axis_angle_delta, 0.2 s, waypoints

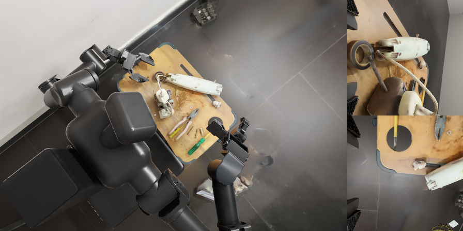R 402 -245 223, 41 21 -89, 89 12 44, 72. L 299 230 43, 47 -80 -37, -86 -51 1, 76. Camera 126 -145 1460, 8 9 -99, 77 -64 0

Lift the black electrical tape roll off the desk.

right position: 0.0 0.0 0.0; rotation: -0.53 -0.52 -0.67 0.1; gripper: 7.2
left position: 0.0 -0.1 -0.1; rotation: 0.34 0.00 -0.94 0.2; gripper: 7.6
